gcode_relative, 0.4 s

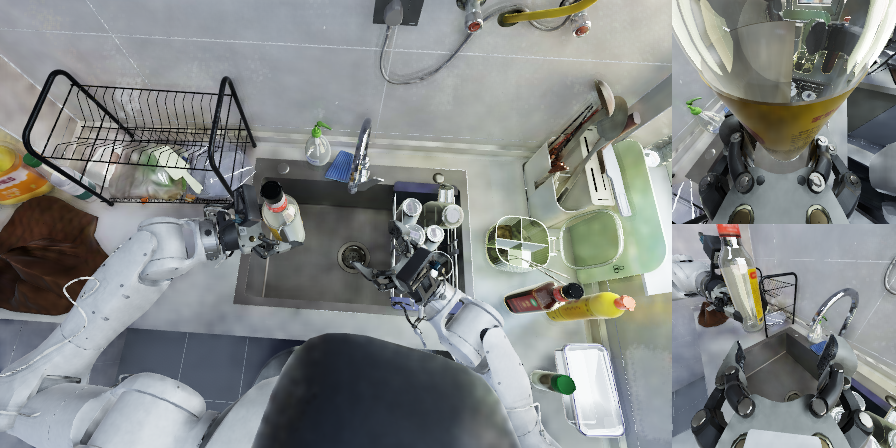R 374 24 301, 44 89 5, 90 -44 0, 104. L 368 180 280, 52 -82 -23, -85 -53 0, 72. Camera 185 38 931, 31 9 -95, 28 -96 0

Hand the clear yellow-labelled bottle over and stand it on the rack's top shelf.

T1 G91 G1 X1.5 Y-16.5 Z-11.1 A0.3 B0.0 C-1.8 S105.2
T2 G91 G1 X-3.5 Y22.3 Z5.1 A-0.2 B0.1 C3.3 S31.5
